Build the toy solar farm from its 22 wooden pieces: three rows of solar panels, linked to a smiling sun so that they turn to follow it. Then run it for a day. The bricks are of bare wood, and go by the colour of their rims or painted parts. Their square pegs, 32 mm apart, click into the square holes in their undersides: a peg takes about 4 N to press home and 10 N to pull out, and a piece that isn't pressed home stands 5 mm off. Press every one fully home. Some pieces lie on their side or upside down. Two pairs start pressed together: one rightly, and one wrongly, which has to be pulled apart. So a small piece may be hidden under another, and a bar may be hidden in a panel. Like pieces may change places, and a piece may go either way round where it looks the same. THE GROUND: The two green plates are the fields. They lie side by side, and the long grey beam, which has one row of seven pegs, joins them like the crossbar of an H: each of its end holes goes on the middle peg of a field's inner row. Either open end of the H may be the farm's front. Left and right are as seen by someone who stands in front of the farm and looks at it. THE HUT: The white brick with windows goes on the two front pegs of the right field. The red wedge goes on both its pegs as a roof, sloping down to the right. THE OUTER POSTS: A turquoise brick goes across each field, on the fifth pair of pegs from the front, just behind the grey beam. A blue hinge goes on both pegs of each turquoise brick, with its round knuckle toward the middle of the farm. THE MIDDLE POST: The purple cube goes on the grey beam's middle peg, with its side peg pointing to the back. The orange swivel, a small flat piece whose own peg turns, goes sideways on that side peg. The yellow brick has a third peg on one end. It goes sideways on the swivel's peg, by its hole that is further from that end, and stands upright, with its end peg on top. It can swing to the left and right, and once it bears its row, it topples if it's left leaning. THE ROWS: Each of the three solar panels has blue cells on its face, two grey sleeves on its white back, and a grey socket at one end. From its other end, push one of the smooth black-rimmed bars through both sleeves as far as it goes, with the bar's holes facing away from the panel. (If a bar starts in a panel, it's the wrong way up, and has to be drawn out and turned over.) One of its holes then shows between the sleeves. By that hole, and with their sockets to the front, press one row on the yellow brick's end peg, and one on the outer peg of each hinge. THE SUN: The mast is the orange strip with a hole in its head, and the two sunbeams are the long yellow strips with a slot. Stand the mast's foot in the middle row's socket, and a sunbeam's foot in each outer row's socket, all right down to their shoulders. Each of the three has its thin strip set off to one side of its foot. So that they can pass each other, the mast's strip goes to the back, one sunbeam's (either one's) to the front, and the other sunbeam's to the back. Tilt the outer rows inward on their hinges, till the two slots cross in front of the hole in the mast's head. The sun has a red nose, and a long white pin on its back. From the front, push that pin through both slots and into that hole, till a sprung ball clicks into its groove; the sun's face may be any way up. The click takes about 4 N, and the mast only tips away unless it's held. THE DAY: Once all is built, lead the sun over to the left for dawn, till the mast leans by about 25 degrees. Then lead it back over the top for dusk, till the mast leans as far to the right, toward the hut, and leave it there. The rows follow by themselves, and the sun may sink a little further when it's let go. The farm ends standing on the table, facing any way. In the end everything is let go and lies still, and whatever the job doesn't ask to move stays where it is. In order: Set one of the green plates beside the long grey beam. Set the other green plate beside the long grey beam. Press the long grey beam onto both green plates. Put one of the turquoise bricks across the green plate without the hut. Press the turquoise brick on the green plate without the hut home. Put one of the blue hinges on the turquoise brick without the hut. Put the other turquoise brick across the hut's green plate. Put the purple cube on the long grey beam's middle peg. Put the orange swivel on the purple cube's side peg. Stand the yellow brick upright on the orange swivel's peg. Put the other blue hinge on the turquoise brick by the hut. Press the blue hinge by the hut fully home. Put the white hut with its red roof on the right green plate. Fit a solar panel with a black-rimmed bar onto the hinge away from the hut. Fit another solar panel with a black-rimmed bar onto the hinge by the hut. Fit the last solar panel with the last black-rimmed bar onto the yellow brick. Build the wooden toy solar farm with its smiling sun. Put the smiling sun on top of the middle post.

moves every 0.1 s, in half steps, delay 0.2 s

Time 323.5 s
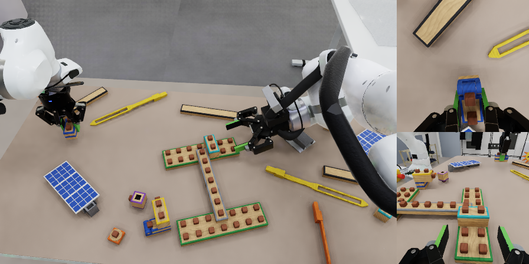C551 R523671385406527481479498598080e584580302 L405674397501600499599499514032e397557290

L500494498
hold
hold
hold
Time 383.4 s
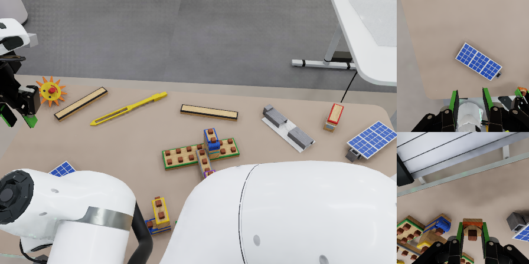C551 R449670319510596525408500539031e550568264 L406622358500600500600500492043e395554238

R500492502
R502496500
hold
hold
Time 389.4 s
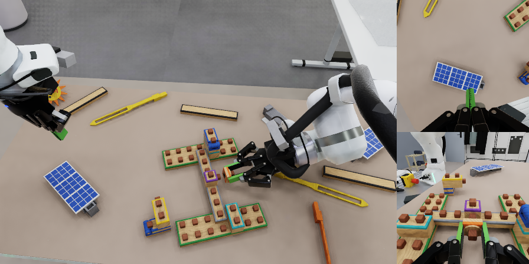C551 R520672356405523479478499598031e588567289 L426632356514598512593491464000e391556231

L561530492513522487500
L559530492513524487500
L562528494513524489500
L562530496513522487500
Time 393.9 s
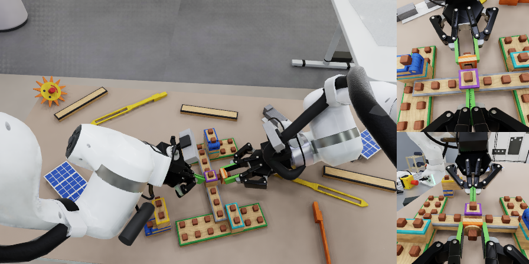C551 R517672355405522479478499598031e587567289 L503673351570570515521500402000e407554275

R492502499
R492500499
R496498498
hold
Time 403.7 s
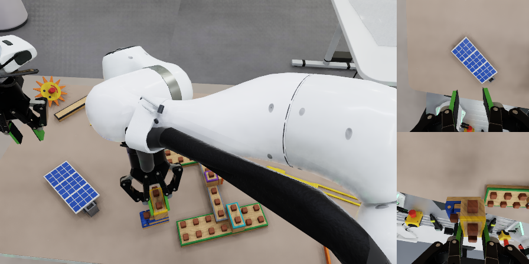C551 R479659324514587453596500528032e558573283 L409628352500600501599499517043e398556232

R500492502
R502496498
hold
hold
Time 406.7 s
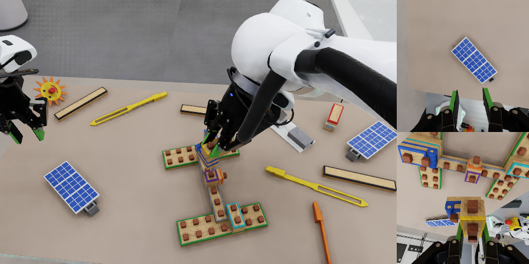C551 R508639352456587477544499410032e584554261 L409628352500600501599499517043e398556232

R513492511502516500490
R511492509500512500490
R509494509500510500490
R509494509500510500490
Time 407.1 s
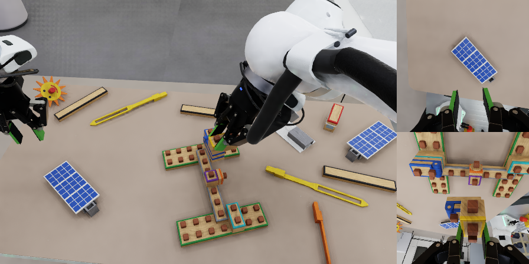C551 R511636355453587485530500405032e586553257 L409628352500600501599499517043e398556232

R509494509500510500490
R509494507500510500490
R507496505500506500490
hold
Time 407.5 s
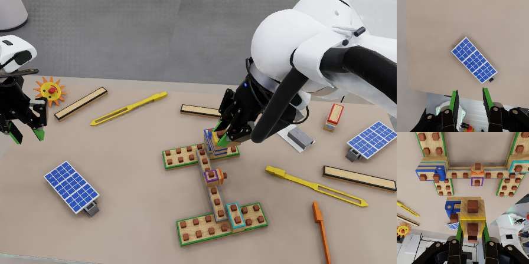C551 R513635357452587488523499403032e587553256 L409628352500600501599499517043e398556232

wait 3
L502500500e498498502
L504504498496498502500e495498507
L506510495495496507500e491494513
L510516495493496511500e486492520
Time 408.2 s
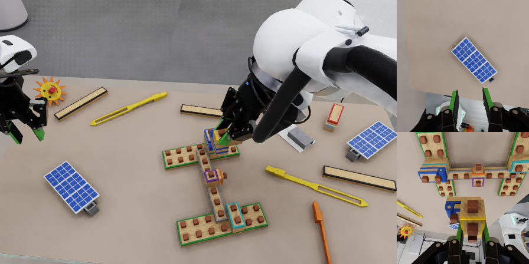C551 R513635357452587489522500402032e587552255 L409629352500600501599500517043e398555233

L512518495493496513500e480490524
L511522493492496517500e479490530
L511524493492494521500e478488536
L516526496492494525500e478488544
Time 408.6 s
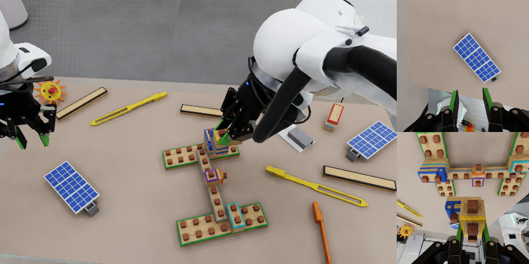C551 R513635357452587489522499402032e587552255 L411632351492600496598509520043e396554236

L518526496495494529500e481488548
L518526500499494530500e483490550
L518524502503494534500e487490552
L521524506510496535500e494492555
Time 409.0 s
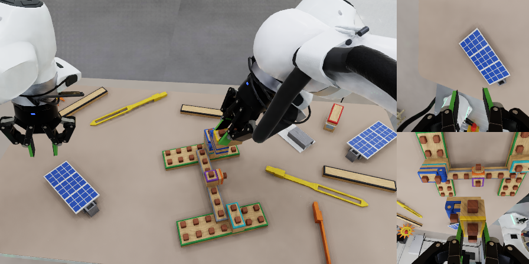C551 R513635357452587489522499402032e587552255 L414638349473596491593528523043e392552244

L527522509514498537500e502494556
L533520513520498536500e510496557
L540516518526500538500e518498558
L548514521532504535500e526500556
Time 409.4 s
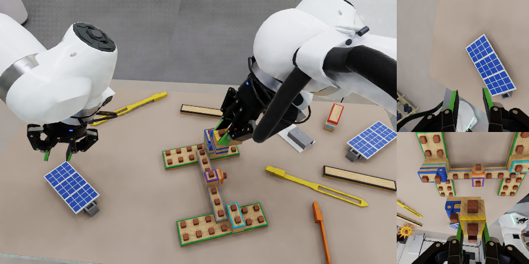C551 R513635357452587489522499402032e587552255 L419643350449586498583549528043e392551255

L557510522537508532500e531504551
L563506524543510528500e539506544
L575502523547512523500e546508539
L584502520550516517500e552512533
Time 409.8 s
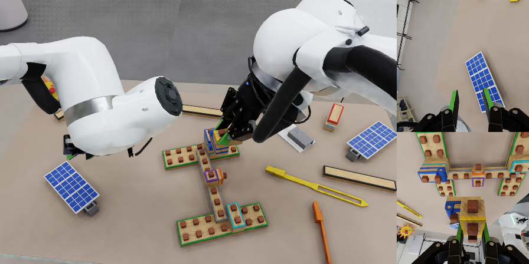C551 R513635357452587489522499402032e587552255 L430646354431569521571559539043e398551265

L596498514552520513500e555514527
L601496506551524509500e556514518
L608496499551526503500e558516512
L612496493550528497500e559518504
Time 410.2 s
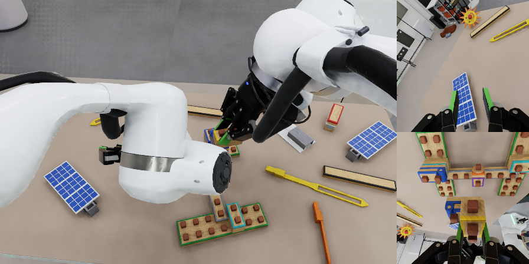C551 R513635357452587489522499402032e587552255 L449646357429547553571550550043e408553271

L613494482548528493500e558518494
L610492477543528490500e555520488
L606494471539530488500e549518487
L599494468535530486500e543518486
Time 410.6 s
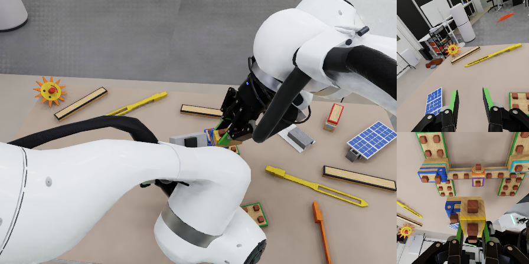C551 R513635357452587489522499402032e587552255 L474645354445525580583529548043e419557271

L589496463531528485500e539516484
L581496462525524485500e534516482
L567496465521522488500e528514483
L553496470517518490500e523512486
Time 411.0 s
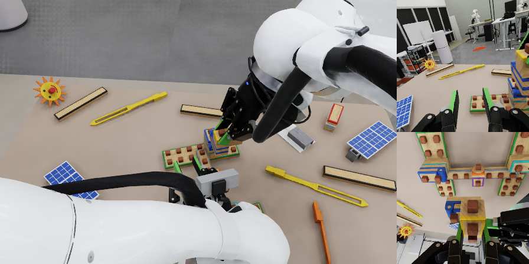C551 R513635357452587489522499402032e587552255 L494645346467509594594510533043e428560268

L536498478511512493500e517510490
L521500490506506495500e512506495
L510498499e506504497
L504500502
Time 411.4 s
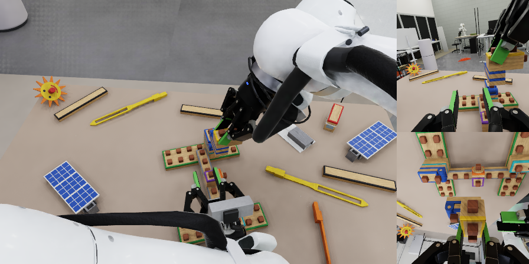C551 R513635357452587489522499402032e587552255 L504644340478501598598501522043e432562265

hold
hold
hold
hold
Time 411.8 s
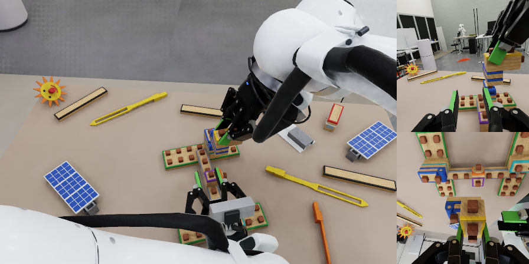C551 R513635357452587489522499402032e587552255 L504644340479501598598500521043e432562265

hold
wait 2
L521498510
L538498518
L540500518
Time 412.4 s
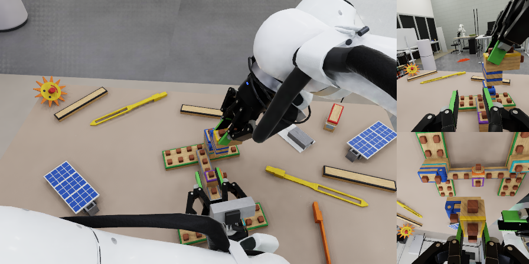C551 R513635357452587489522499402032e587552255 L505644340479501598598500521043e433563265

L528502517
L520500514
L518500516
L516502514
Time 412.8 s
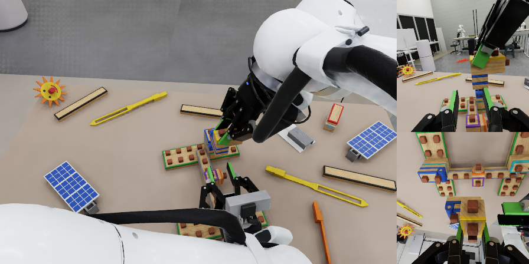C551 R513635357452587489522499402032e587552255 L512644344479500598598500521043e437566266

L513502511
L507500511
L503500514
L504500516
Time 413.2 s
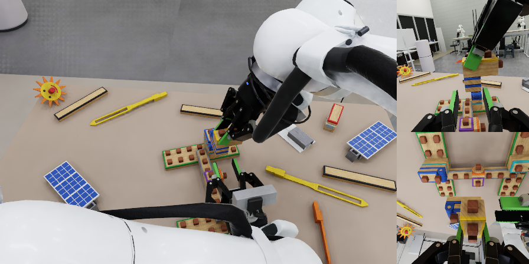C551 R513635357452587489522499402032e587552255 L515644346479500598598500521043e439567267

L505502514
L503502508
hold
hold
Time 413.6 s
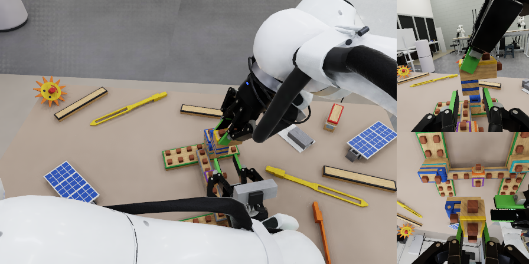C551 R513635357452587489522499402032e587552255 L516644349479501598598500521043e439567267

hold
L494498523
L490498543
L489500545
L493500533
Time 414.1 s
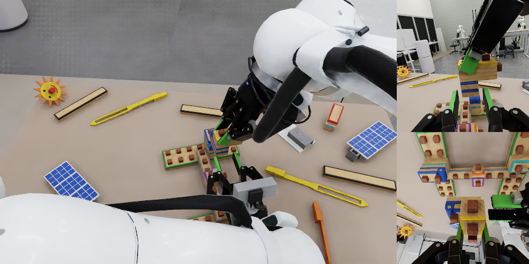C551 R513635357452587489522499402032e587552255 L515644352478500598598500522043e439568268

L496498519
L496500517
L496502517
L497500512
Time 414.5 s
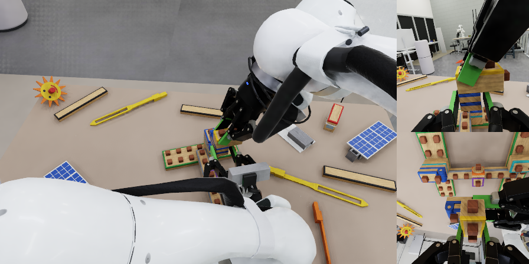C551 R513635357452587489522499402032e587552255 L514644358478501598598500522043e438567270

L497500508
L497500506
L498500504
L498498502500500498494
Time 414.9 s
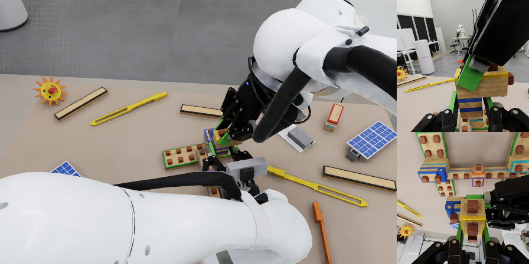C551 R513635357452587489522499402032e587552255 L513644361478501598598500522043e438567271

L498500502500500498494
L500500500500500500460
L500500500500500500463
L500500500500500500465
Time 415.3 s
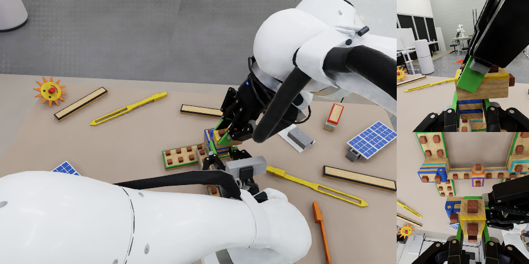C551 R513635357452587489522499402032e587552255 L513644361478501598598499522036e438567271

L500500500500500500467
R500498498 L500500500500500500467
R500496500498500502490 L500500500500500500467
R500494500500500500490
R500494498500500498490
R498492498
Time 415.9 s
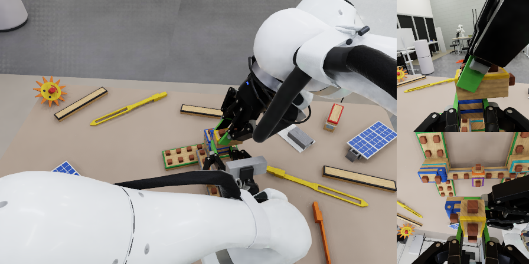C551 R514634357451587489521499402032e587552255 L513644361479501598598500521033e438567271

R500492498502500502490
R500490498500500502490
R500488500496500502490 L498504500
R500486500498500502490 L498504500
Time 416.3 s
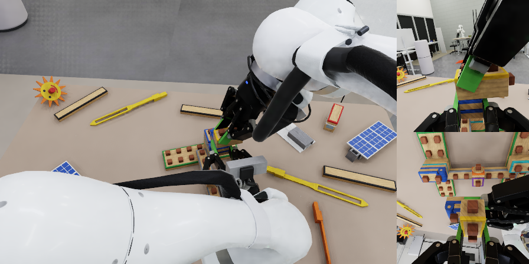C551 R513634357452587489522500402032e587552255 L513643361479500598598499521033e438567271

R498486500 L498504502
R498488498 L498506500
R498488498 L498508500
R500488498 L498508500
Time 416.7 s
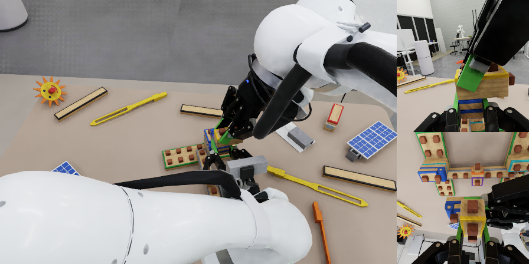C551 R514634357452587488522498402032e587552256 L513643361479500598598500521033e438567271

R500488498 L498508500
R498488498 L498508500
R498492498 L498510500
L498506500
R502512502 L504488500
R500508504 L504490500
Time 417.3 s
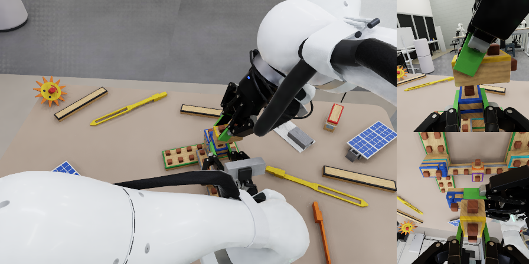C551 R513631357451586489522499402032e588552254 L512645361479501598598500521033e438567271

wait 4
R500496500
R500492500
R500484500
R502478500
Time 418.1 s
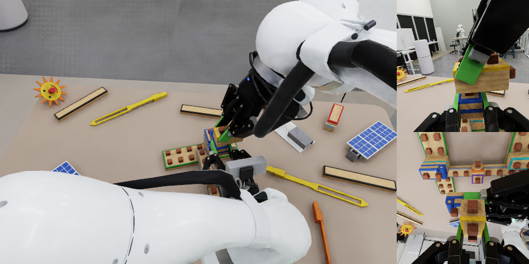C551 R513632357451587489522499402032e588552255 L513644361479501598598500521033e438567271

R502464498
R502454498
R502446498504492502490 L507510473
R504446500508482503490 L515520448
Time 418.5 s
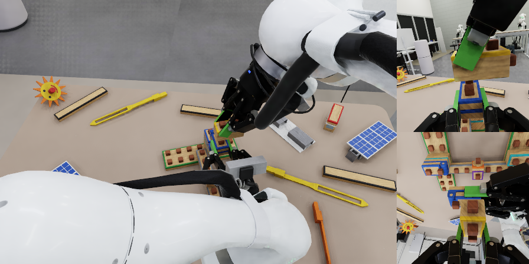C551 R513626357451587489521499402032e588552254 L513644361479501598598500521033e438567271

R506452499511474507490 L519526430
R508458499513468509490 L518526436
R508462499513466511490 L516526444
R508460501513468511490 L516524442498496498490
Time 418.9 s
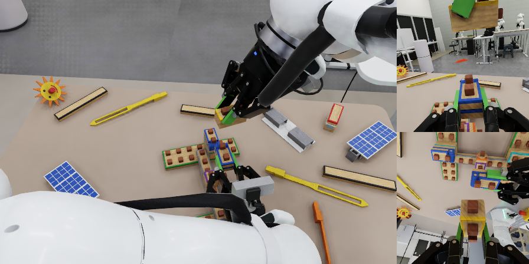C551 R514616357450586488536507407032e589552254 L516648351479500598598500521033e441569268

R514462503515468511490 L516524436
R520464502515466511490 L516524438
R526472501515468513490 L516528440
R532478503515468513490 L516530442
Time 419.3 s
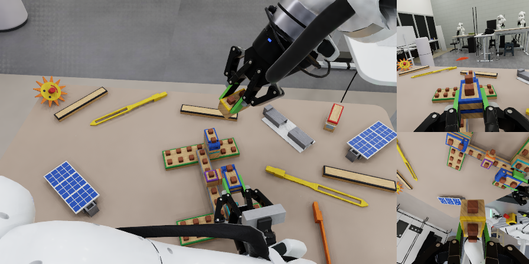C551 R517608357448584485557521420032e589552254 L520652338478502598598500522033e445572265

R536488502515468513490 L513540454
R536490500515468513490 L509552469
R537494504518470514490 L503536490
R539500504518470514490 L500510498
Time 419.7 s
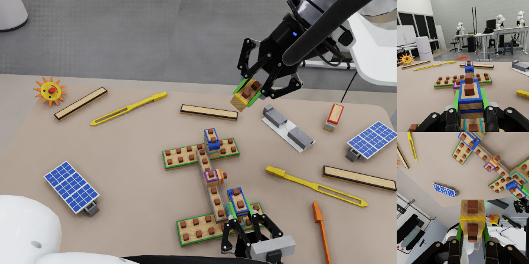C551 R524604358445581482572535440032e590552255 L523660327478502598598500522033e450577261

R538508500518470514490 L500492498
R534514501518470514490
R528522501520470516490 L498506498
R522528502520472516490 L500506498
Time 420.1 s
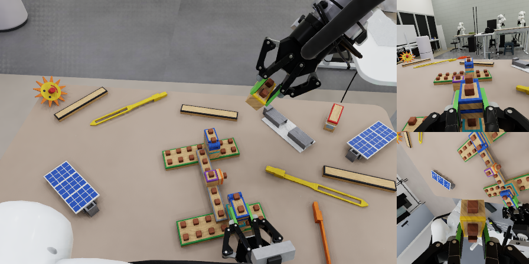C551 R532605359442579480579549463032e592552255 L523662327478501597597499522033e452579261

R516534500520472516490
R510536501522472516490
R504538502522474516490
R502540502522474516490
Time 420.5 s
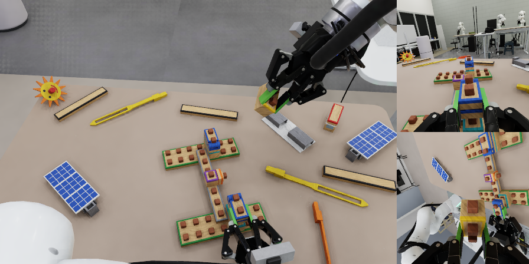C551 R537611359438575478578562489032e593552256 L523663327478501597597499522033e452579261

R500540502522474516490
R500538502522474516490
R500538502524476516490
R502538500524476516490
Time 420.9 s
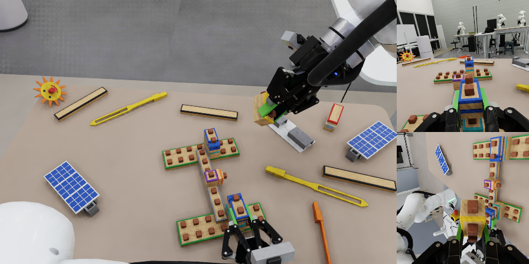C551 R537620359434572477570569515032e593553258 L523663326478502597597499522033e452579261

R500540500524476516490
R500538502524476518490
R500538504524478518490
R502538502526478517490
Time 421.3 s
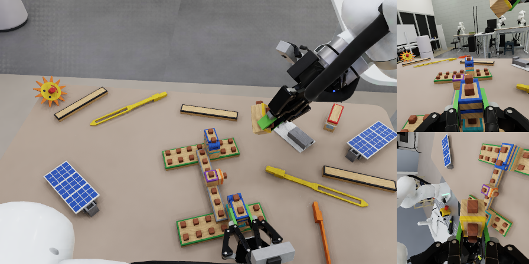C551 R538628359431568476557572540032e593553259 L523663327478502597597499522033e452579261

R502538502526478515490
R500538500526478515490
R500538502528478517490
R500540502528480517490
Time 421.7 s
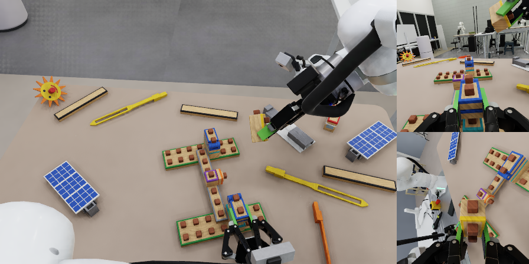C551 R538637359427565476540568562032e592554262 L523663326478502597597499522033e452579261

R502540502528480515490
R500538502528480515490
R500538502528480517490
R502538502528482517490
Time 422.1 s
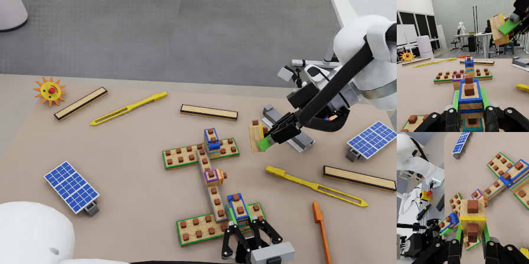C551 R538645359424561477520556580032e592555265 L523663326478501597597499522033e452579261

R502540502528482515490
R500538502530482515490
R498538502530484515490
R500540504530484515490
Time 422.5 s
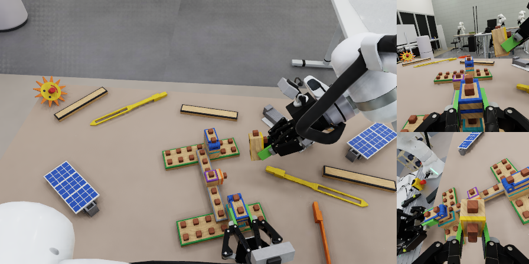C551 R539654359421557478502539592032e592556269 L523663326478501597597499522033e452579261

R500536502529484513490
R500530502525488511490
R500522502519492510490
R500518502515494507490
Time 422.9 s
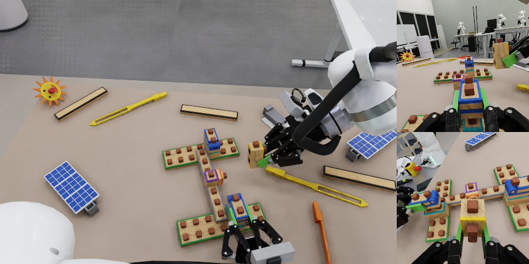C551 R539662359418553479487518598032e591558273 L523663326478501597597499522033e452579261

R500516502513494505490
R498514502511496505490
R500512502509496505490
R500514502509496505490
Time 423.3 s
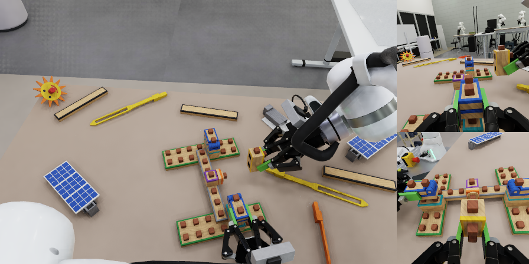C551 R539665359417552481481507598032e591559275 L523663326478501597597499522033e452579261

R498514502509496505490
R498508502506498503490
hold
hold
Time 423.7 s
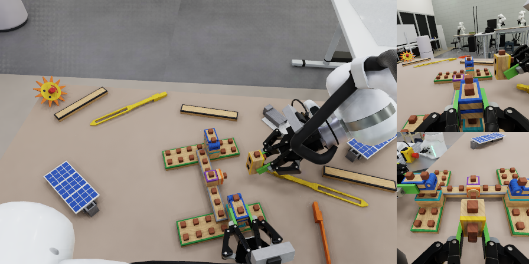C551 R539668359416550481478501598032e591560277 L523663326478501597597499522033e452579261

hold
hold
hold
hold
hold
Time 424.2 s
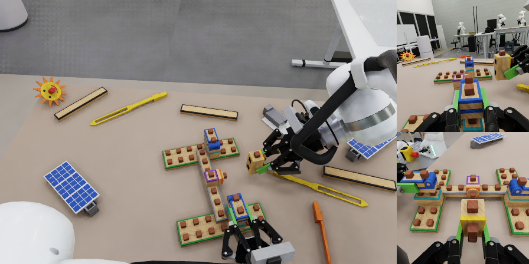C551 R539668360416550481478500598032e591560277 L523663327478501597597499522033e452580261

L500506502
L500512502
L500512502502500500490
L500508500
L500504500
L502504500
L502506500
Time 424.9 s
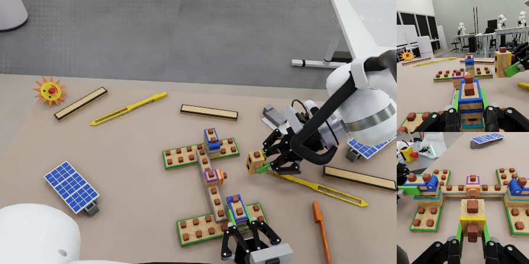C551 R539668360415550481478500598032e591560277 L523665327477501597597499523033e453581261

L502508500
L500508500
L500504500
hold
